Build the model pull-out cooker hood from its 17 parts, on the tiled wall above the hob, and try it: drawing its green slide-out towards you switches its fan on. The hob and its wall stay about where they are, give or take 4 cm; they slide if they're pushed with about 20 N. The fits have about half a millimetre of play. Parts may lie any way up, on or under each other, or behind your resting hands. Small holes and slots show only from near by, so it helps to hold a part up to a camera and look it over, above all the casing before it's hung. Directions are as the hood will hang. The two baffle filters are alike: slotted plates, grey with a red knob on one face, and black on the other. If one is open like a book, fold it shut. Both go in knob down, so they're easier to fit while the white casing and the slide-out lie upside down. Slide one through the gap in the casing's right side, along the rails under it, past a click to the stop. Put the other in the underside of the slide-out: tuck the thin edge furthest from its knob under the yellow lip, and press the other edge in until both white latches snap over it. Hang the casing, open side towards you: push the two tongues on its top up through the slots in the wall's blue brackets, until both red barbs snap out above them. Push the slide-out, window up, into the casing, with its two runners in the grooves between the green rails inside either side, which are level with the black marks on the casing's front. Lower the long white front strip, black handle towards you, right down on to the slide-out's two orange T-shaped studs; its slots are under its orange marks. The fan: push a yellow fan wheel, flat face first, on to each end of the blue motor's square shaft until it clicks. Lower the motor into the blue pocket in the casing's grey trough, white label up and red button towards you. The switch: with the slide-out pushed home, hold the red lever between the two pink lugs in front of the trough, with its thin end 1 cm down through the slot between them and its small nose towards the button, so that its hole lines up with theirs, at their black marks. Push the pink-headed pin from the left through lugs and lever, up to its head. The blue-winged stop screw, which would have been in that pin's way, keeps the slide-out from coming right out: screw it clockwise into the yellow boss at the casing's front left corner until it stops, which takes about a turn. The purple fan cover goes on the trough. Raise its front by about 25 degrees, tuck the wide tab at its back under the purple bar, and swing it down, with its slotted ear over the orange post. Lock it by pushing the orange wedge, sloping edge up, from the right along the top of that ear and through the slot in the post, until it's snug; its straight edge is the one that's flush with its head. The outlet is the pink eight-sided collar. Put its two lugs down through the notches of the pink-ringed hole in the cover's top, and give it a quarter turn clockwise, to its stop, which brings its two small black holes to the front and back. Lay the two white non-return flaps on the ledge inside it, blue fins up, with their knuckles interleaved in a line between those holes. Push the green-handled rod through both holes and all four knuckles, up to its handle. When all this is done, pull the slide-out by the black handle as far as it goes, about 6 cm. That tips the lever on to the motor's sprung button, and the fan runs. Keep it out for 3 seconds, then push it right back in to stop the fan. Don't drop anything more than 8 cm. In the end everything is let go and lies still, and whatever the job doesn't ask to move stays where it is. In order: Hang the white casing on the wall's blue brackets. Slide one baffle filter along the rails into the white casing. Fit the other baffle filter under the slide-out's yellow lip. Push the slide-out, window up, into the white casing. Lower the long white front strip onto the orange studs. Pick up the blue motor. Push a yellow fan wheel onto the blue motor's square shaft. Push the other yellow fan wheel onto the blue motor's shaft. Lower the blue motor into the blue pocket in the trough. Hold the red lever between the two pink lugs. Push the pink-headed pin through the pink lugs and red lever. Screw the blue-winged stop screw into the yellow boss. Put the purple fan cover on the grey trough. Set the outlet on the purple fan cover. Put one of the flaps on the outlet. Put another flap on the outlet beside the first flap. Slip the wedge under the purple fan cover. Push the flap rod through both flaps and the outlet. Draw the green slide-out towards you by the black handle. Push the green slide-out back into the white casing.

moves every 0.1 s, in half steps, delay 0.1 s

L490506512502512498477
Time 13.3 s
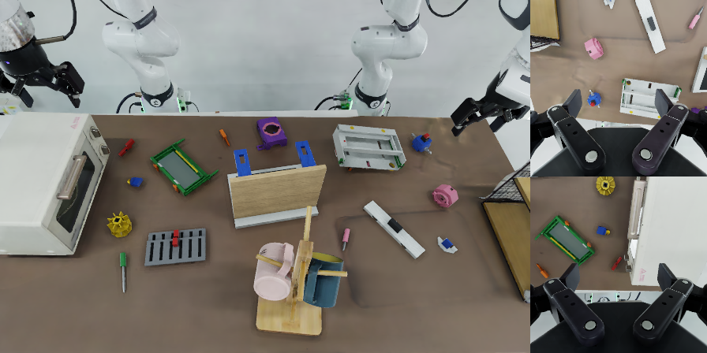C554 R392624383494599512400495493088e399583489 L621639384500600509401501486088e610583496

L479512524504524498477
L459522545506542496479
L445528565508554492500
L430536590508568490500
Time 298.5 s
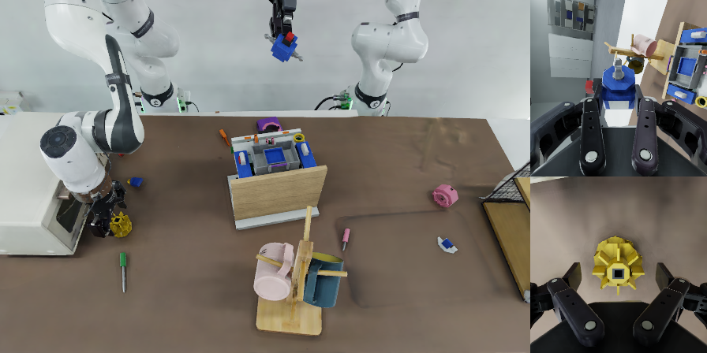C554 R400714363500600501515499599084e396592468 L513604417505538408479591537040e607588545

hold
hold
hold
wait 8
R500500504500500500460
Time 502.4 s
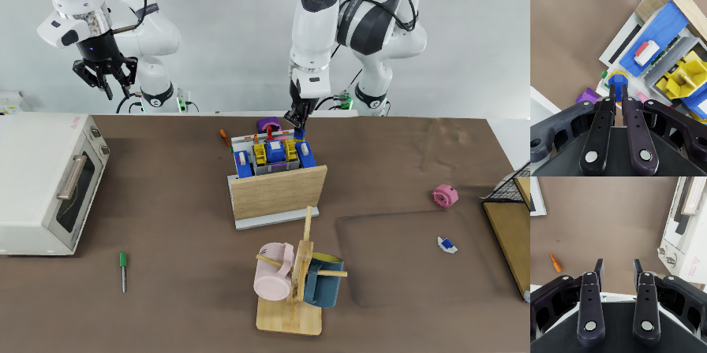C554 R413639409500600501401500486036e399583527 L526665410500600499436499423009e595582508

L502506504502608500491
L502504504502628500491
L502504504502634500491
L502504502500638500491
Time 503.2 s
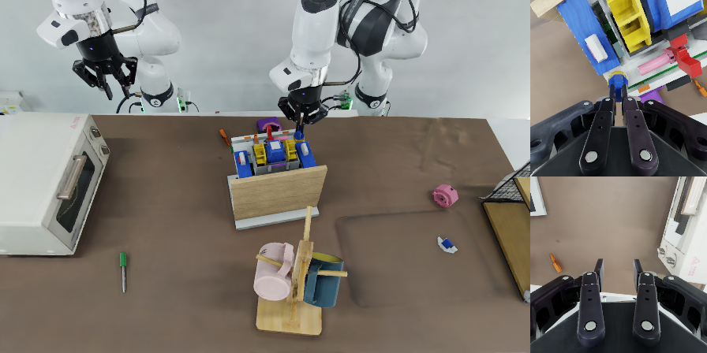C554 R413639409500600501401500486036e399583527 L527665410500600500406500535009e596582507

L502504500500640500491
L500504500500640500491
L500504500500640500491
L500504498500638500491
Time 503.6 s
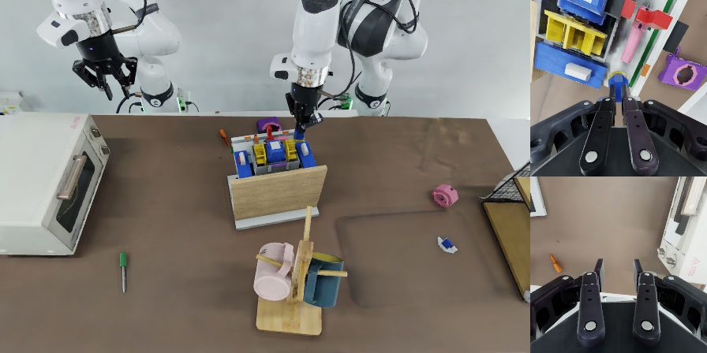C554 R413639409500600500401500486036e399583527 L527666410500600500453500588009e597582507

L500504498500638500491
L498504500500640500491
L498504500500640500491
L498504500500640500491
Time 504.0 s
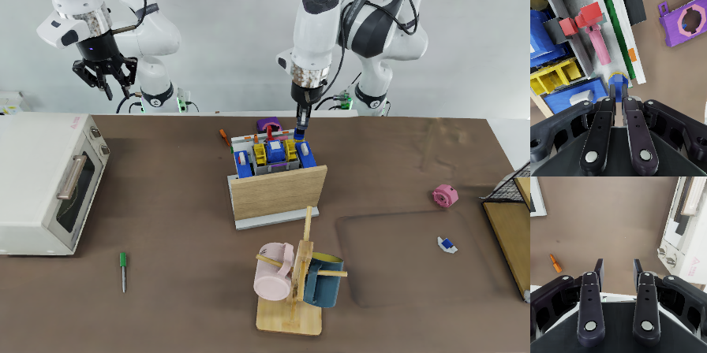C554 R413639409500600500401500486036e399583527 L528666409500600500522500598009e598582507

L496504500500640500491
L496504500500640500491
L496504500500638500491
L496504502502638500491
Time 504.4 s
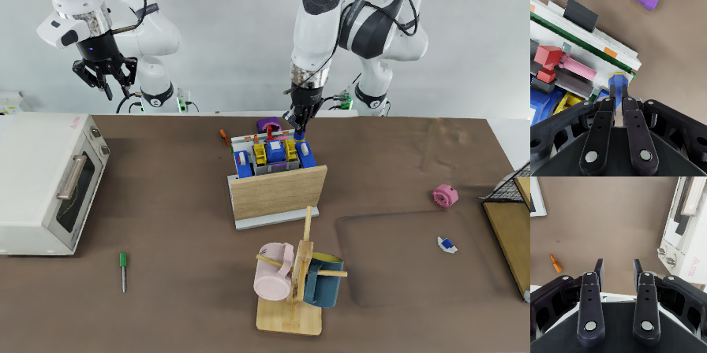C554 R413639409500600500401500486036e399583527 L527666409500600499581500559009e598582506

L496504502502638500491
L496504502502620500491
L496504502502600500491
L498504502502564500491
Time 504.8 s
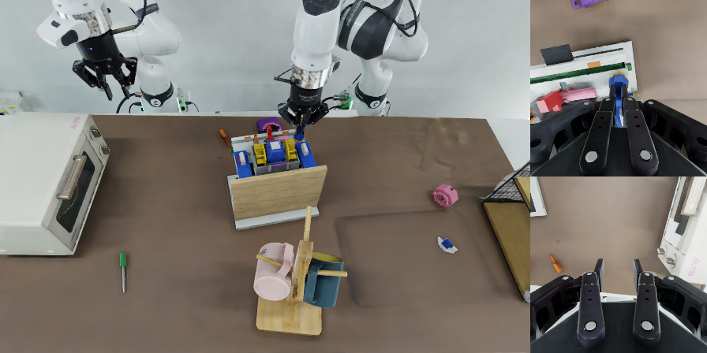C554 R413639409500600500401500486036e399583527 L527666409500600499600500498009e598582506

L498504502502540500491
L498504502502524500491
L498504502502520500490
L498504502502518500490
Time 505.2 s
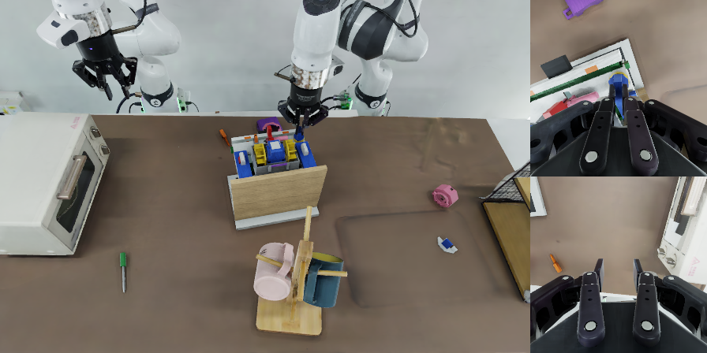C554 R413639409500600500401500486036e399583527 L527666409500600499599500484010e598582505

L498504502502518500490
L498504502502516500490
L498504502502512500490
L498504502502508500490
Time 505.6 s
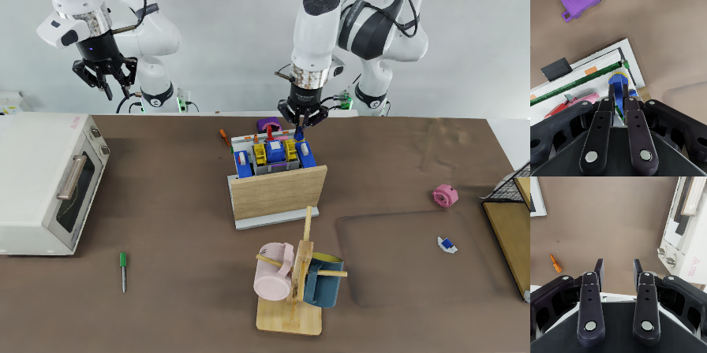C554 R413639409500600500401500486036e399583527 L527666409500600499598500478012e598582505

L498504502
L498504502
L498504502
L498504504
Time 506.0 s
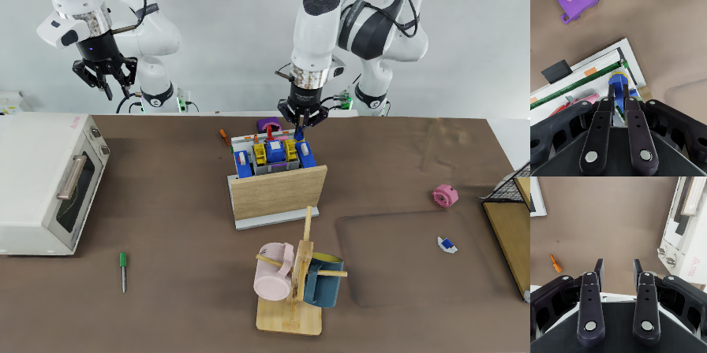C554 R413639409500600500401500486036e399583527 L527666409500600499597500476012e598582505

L500502502502488500490
L500500502500476500490
L500500502500476500522
L500500502500476500522
L500500502500480500523
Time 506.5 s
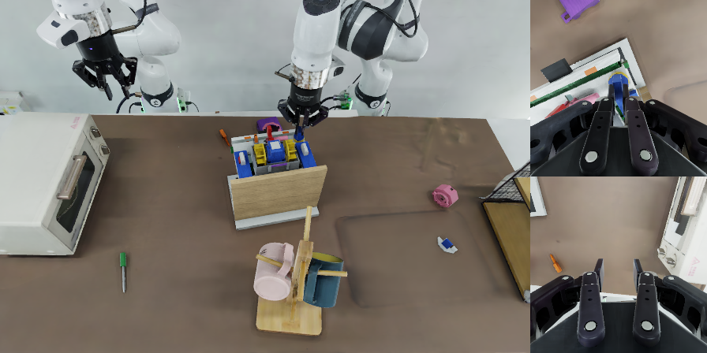C554 R413639409500600500401500486036e399583527 L527667409500600499598500478016e598582505

L500496500500482500513
L502488496498482502500
L504482496496480502500
L504480496496482502500
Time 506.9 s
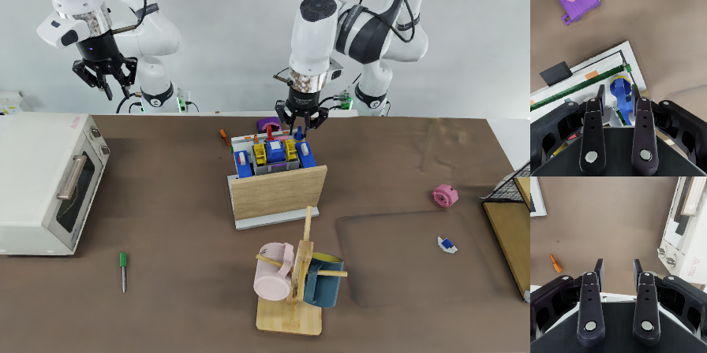C554 R413639409500600500401500486036e399583527 L526669410500600501598500479034e598582504

L504482496496486502500
L506486498496492500500
L508490500
L510494502
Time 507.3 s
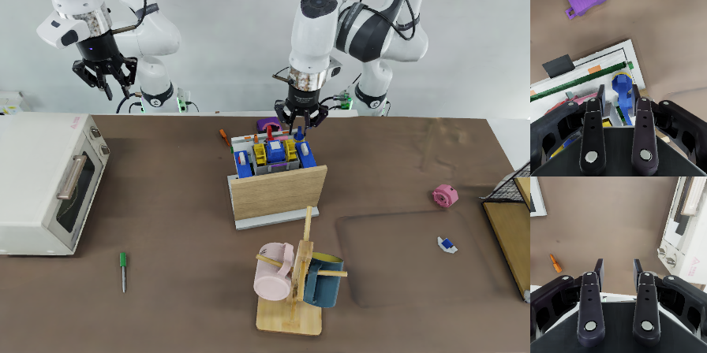C554 R413639409500600500401500486036e399583527 L526667409499600500599500486034e598582504

L510496502
L508500502
L506504504
L504506504
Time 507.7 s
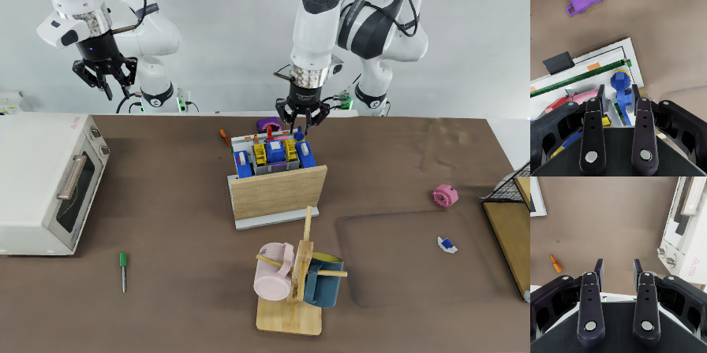C554 R413639409500600500401500486036e399583527 L526666409499600499599501487034e598582505

L504506504
L502502502
hold
hold
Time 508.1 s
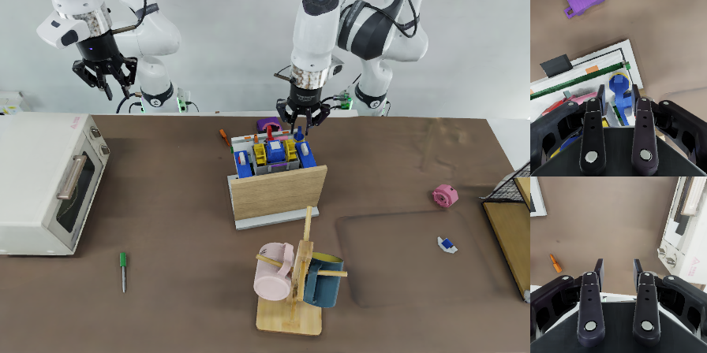C554 R413639409500600500401500486036e399583527 L527666409500600499599500487034e598582506

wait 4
L500492500
L500482500
L500468500
L500456502
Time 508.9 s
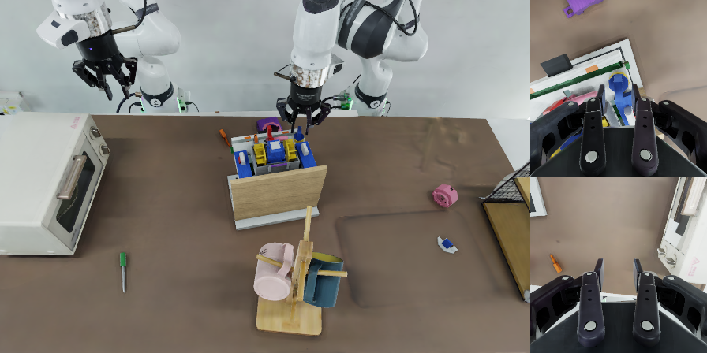C554 R413639409500600500401500486036e399583527 L527666409500600498599500486034e599582506

L496436508502498500500
L492422514504494500500
L479448544504486502500
L466480573504476502500
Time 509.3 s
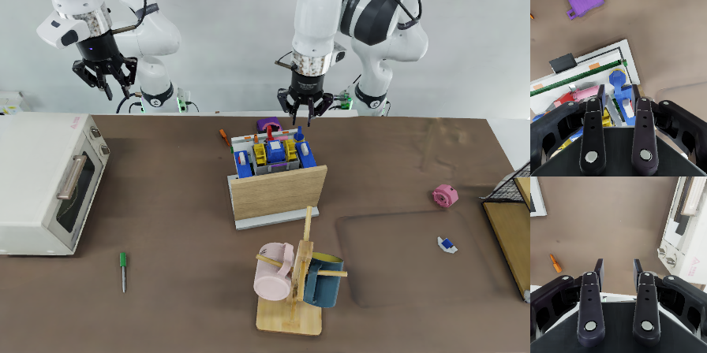C554 R413639409500600500401500486036e399583527 L527658410501600498599499487034e599582509

L454528601504470502500
L447562621506468504500
L447586625506468506500
L451598619504468508500
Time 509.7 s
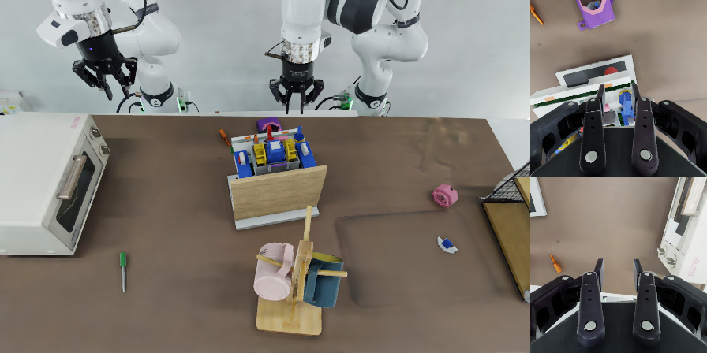C554 R413639409500600500401500486036e399583527 L522660423504600498600496500034e599582514

L455604611504468508540
L458604607502470508540
L458606601502470508540
L458608599502472508536
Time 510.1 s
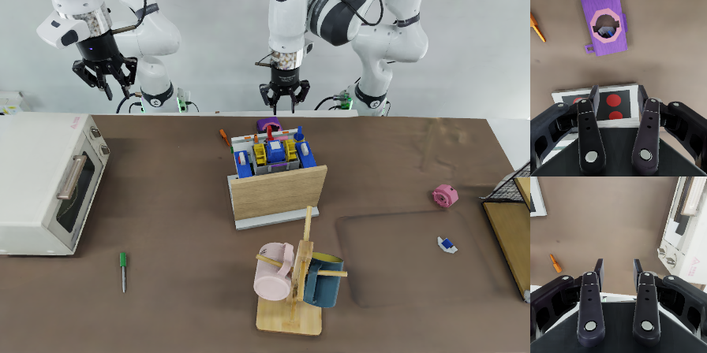C554 R413639409500600500401500486036e399583527 L517677438504600498599496514056e599582520

L460606589504474508523
L462606581504476510510
L465598563506480510500
L465596549506482510500
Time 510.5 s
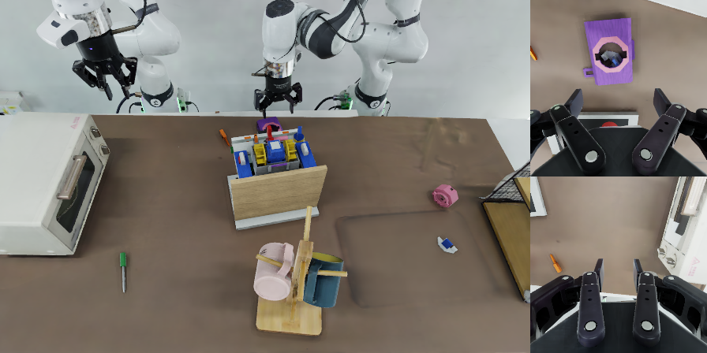C554 R413639409500600500401500486036e399583527 L514693450504600497597497524086e599582521

L465584535508486508500
L463576525510490508500
L466552517510494506500
L468532509508496506500
